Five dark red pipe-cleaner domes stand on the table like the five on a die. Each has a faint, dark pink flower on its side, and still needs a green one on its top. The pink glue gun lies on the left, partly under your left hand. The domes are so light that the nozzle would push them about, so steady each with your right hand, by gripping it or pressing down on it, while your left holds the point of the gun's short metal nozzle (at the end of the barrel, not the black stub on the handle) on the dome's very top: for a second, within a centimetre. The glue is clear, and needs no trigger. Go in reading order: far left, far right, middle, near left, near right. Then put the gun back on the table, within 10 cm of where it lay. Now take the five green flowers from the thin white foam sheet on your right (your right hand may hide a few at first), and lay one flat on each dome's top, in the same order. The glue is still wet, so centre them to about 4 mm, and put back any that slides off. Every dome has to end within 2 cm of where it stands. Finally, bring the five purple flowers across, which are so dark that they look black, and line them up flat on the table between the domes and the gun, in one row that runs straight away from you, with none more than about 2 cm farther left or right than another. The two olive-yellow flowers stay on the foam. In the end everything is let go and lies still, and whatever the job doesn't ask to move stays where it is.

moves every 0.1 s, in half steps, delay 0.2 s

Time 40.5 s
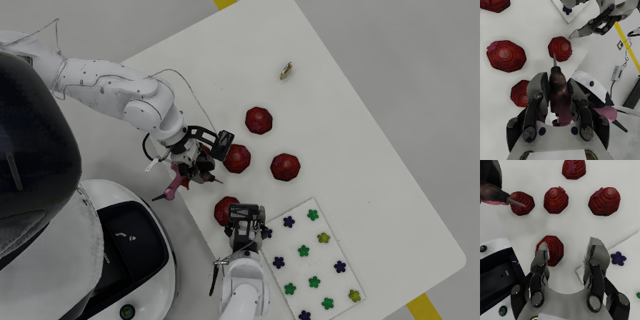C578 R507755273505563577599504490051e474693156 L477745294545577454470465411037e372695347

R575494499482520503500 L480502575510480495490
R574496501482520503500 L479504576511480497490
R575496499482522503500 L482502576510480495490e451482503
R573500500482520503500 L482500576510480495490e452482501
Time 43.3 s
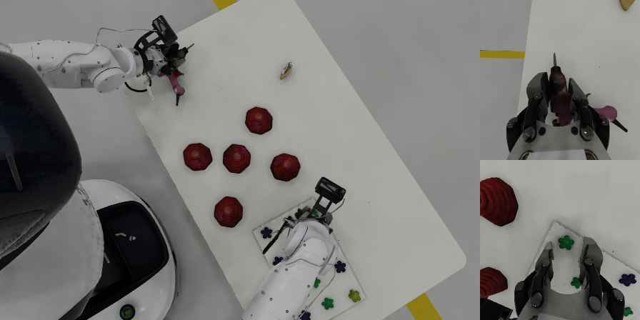C578 R549768272522590537586500449047e488699187 L458762381566561544553505415037e344689341

L502516508
L502512508
L503512507
L502512508
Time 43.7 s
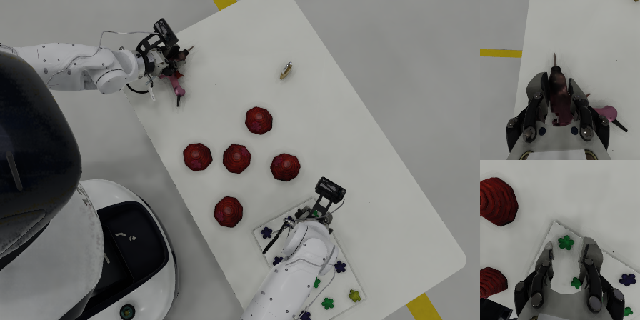C578 R549768272522590537586500449047e488699187 L458767382565561545553505415037e346691340

L503512507
L500512507
L501510505
L500508504500498500519
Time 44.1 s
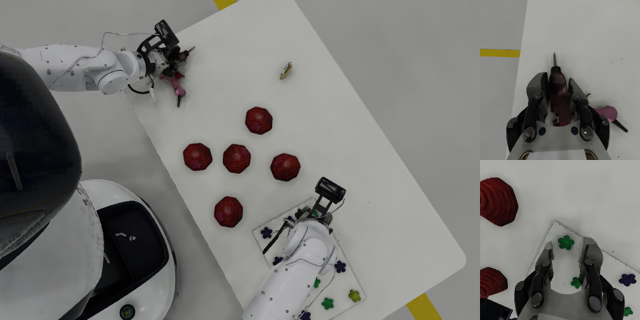C578 R549768272522590537586500449047e488699187 L458769383566561545553505415037e347692339

L498506503500498500519
L500502504502500501515
hold
hold
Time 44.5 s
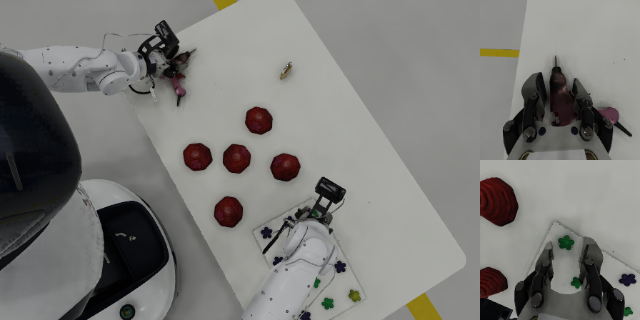C578 R549768272522590537586500449047e488699187 L458770383566561545553505416055e347693339

L500500504
hold
hold
hold
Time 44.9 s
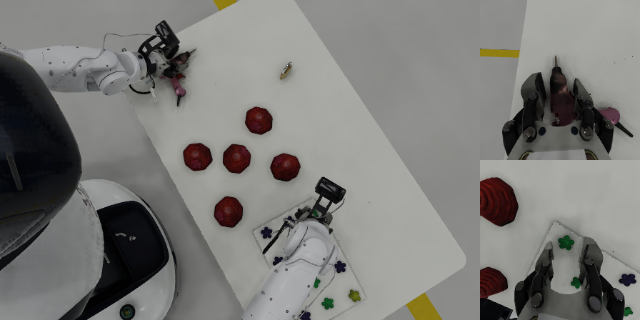C578 R549768272522590537586500449047e488699187 L458769383565561545554505416055e346691340

hold
R500510500 L496474500
R500520500 L491448499
R500520500 L482432503
R500516500 L470432503501502498500
R500510500 L469442505
R500504500500502500472 L461450507501504498500
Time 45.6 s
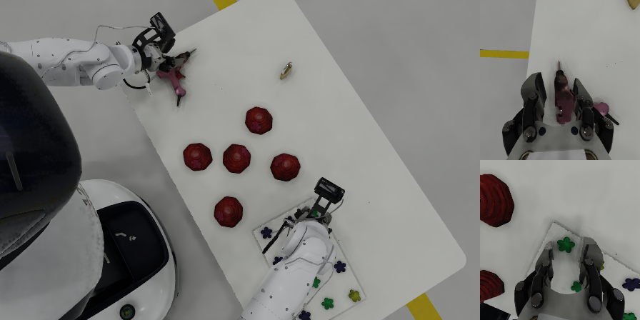C578 R549771272522590537586500449047e488699188 L454757384566560545553505416055e340685343

R498504499500502500472 L452450510
R496504500500500500481 L450458509503504499500
R496504500500500500490 L451466508
R496504500502500501490 L451474508501502498500
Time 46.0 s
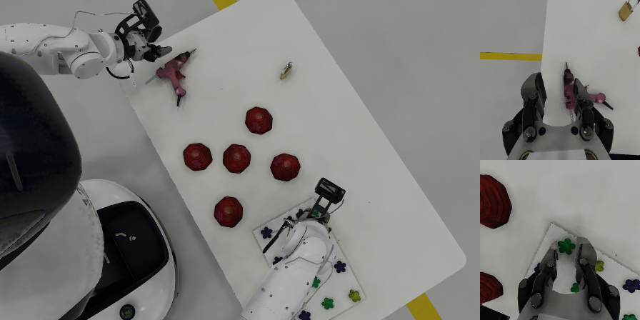C578 R550771272523590537586499448029e488699188 L446747387568558545552505415055e332674345

R496504500501500503490 L458478507
R496504500 L463484503502502501500
R497504498 L477488500
R498504499 L481492500
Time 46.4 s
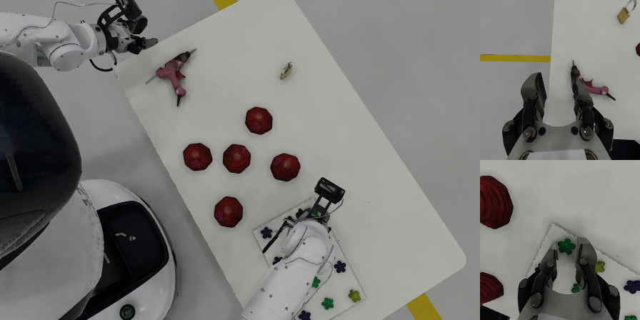C578 R549771272523590538586500448029e488699188 L439742389569557545551506414055e328667345

R498502499 L483490501
L486490501e485492486
L487492499498502499500e488494486
L487492499
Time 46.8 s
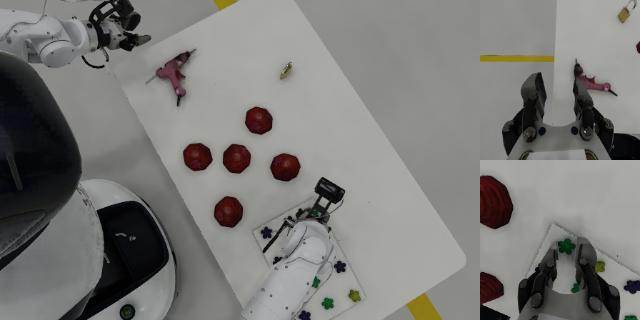C578 R549771272523590538586500448029e488699188 L436740389569557545551506414055e325663344

L486494501
L487492502
L493494500
L497498498
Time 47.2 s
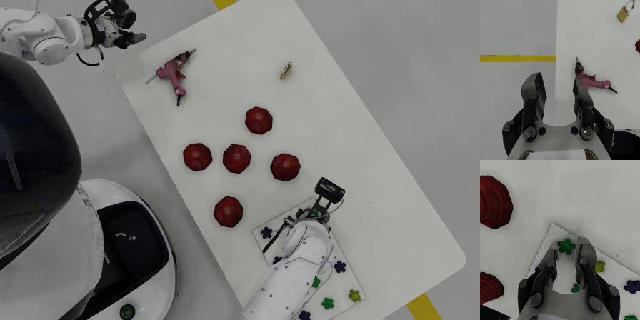C578 R549771272522590538586500448029e488699188 L433738390570557544550505414055e323662342

hold
hold
hold
hold
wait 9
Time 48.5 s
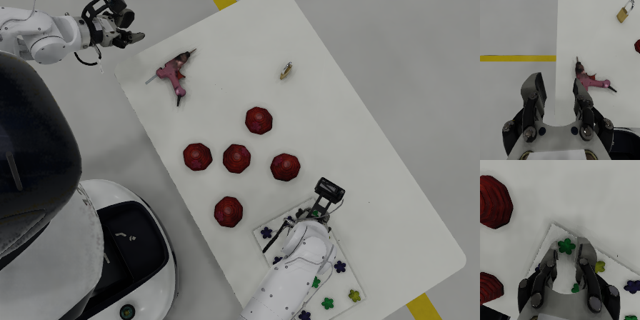C578 R549771272522590538586500448029e488699188 L433738390570557544550505414055e323662341

hold
R498488499
R498474499
R491468523501498498490
R484464549
R474466566502496497490
R474466566502494497490
